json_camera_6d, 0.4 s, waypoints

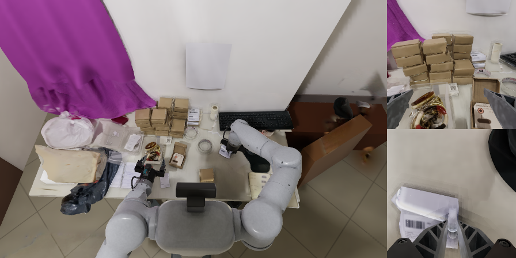R 214 138 1355, -2 52 85, 91 36 -20, 8. L -190 146 1154, 15 -64 75, 98 17 -6, 83. Camera 1237, 2 -52 -85
{"right": {"position": [0.214, 0.138, 1.355], "rotation": [0.410, -0.774, 0.482, 0.912, 0.359, -0.199], "gripper": 0.008}, "left": {"position": [-0.190, 0.146, 1.154], "rotation": [0.087, -0.746, -0.660, 0.984, 0.167, -0.058], "gripper": 0.083}}

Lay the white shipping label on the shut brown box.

{"right": {"position": [0.208, 0.127, 1.329], "rotation": [0.391, -0.781, 0.487, 0.920, 0.344, -0.187], "gripper": 0.000}, "left": {"position": [-0.190, 0.146, 1.154], "rotation": [0.087, -0.746, -0.660, 0.984, 0.167, -0.058], "gripper": 0.083}}
